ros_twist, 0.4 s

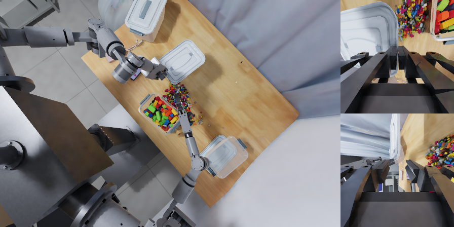R 421 -103 260, 43 86 -28, -2 -30 -95, 37. L 460 55 242, 33 -2 -94, -94 4 -33, 3. Camera 263 -215 1100, 9 9 -99, 75 -66 1

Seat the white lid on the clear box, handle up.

right_twist: {linear: {x: 0.124, y: 0.007, z: 0.024}, angular: {x: 0.65, y: -0.14, z: -0.23}}
right_gripper: {position: 0.040}
left_twist: {linear: {x: -0.088, y: -0.042, z: 0.083}, angular: {x: 0.01, y: -0.02, z: 0.24}}
left_gripper: {position: 0.000}
